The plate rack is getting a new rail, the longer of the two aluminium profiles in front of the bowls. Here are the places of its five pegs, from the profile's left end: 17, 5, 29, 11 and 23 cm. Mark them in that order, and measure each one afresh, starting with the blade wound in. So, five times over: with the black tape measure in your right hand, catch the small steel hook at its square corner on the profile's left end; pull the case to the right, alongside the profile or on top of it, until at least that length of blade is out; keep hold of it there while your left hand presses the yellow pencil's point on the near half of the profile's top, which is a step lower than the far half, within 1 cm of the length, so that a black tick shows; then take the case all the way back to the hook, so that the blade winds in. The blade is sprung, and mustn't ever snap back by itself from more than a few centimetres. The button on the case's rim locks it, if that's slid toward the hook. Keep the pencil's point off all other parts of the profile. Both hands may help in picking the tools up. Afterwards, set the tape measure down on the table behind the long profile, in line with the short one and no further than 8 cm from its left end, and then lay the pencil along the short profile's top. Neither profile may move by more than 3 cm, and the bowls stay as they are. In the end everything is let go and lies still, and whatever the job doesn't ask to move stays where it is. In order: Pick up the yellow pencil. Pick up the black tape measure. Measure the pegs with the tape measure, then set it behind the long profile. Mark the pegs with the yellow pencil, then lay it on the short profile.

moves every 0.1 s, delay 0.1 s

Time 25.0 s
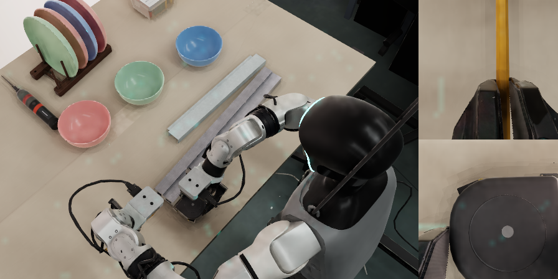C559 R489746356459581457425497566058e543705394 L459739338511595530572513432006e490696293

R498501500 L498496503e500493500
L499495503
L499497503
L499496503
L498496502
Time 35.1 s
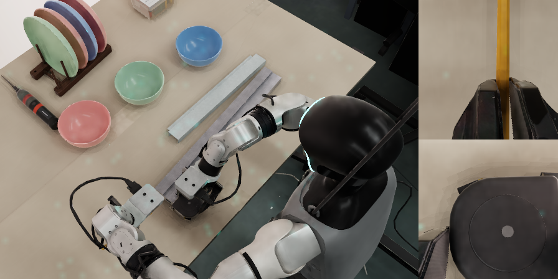C559 R487746357460581458424495565058e543704394 L458737339508595529572515432006e489691293

R504502509
R506502508 L501500501
R511501512 L509499511
R516501517499500500490 L517499521
R525501525 L530504538
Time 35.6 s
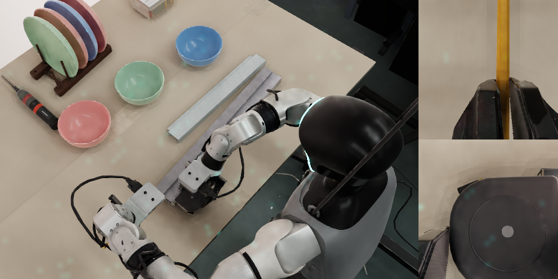C559 R490746362459581458424494564058e547703398 L460737342508595530572515432006e489691294

R530500531498500501490 L539511548499501500495
R524500525 L532513539
R516500514 L519511523
R507500506 L507507509
R504502505 L503503505
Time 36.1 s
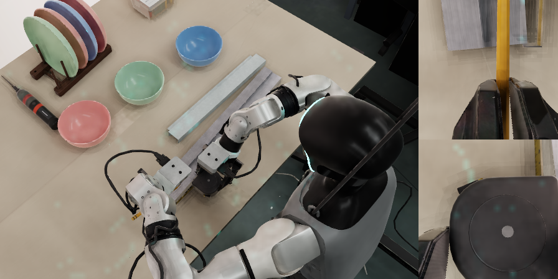C559 R498745371458580456423495564058e556703405 L471740357510595529572514432006e487695300

R502503504 L500500502
R501503505 L500500502
R501503505 L500500502
R501503505 L500500502
R501502505
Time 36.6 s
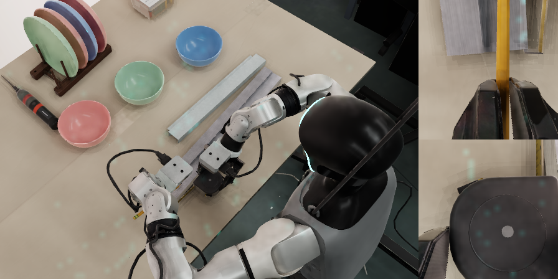C559 R499745371458579456423495564058e557703405 L471741357509595529572514432006e486695301

R501501503
R500501502
hold
hold
hold
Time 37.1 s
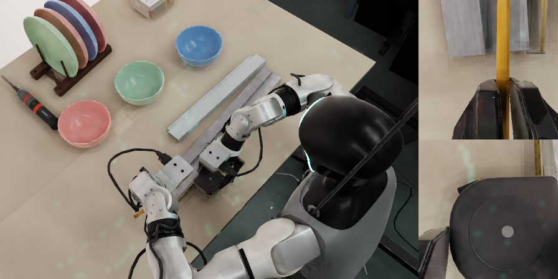C559 R499746372458580457424495565058e557703405 L471741357508595529571514432006e486696301

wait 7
L501504501
L501508501
L501510500
L500510499
L499507499
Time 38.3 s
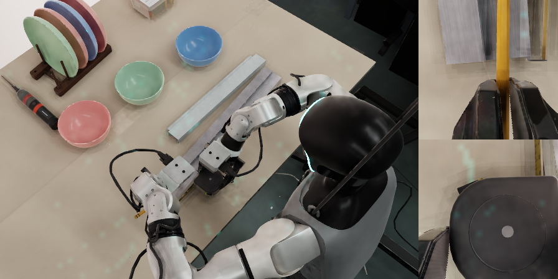C559 R499746372458580457424495565058e557703405 L472743358508595530571515431006e486696301

L499504499
L499503498
L499503498
L499503498
L499503497
L499502497
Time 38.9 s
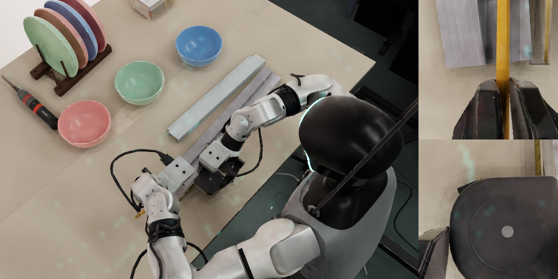C559 R499746372458580457424495565058e557703405 L472744358508595530571516431006e486697301

L500502498
L500502498
L500502498
L500501498
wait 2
L499495498498500500495
L498489497
R494500493 L490482488498500501495
R487500485501500499490 L483477482
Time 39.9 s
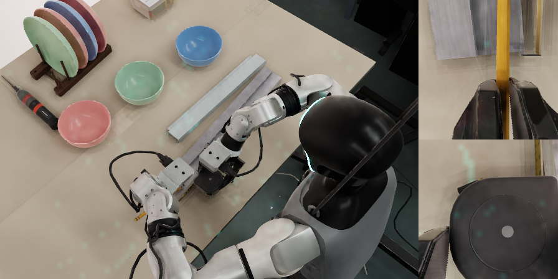C559 R498746371458580457424495565058e555703403 L471743355508596525572511431006e487695300

R476500474502501498490 L474478472502501502495
R469501468503502497490 L469483465503502501495
R474502472503503497490 L472491470504502501495
R482501480502503498490 L479494480505502501495
R493499489 L488495492504502501495
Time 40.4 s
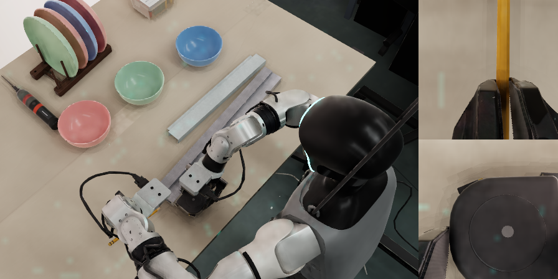C559 R489746359461582459424495565058e544704395 L460739340507597523572511432006e489691294

R498497493 L493494499504501501495
R499496496 L498494504503501500495
R500496495 L499494505503501500495
R500496495 L499494505503501500495
R499496496 L500494507503501501495
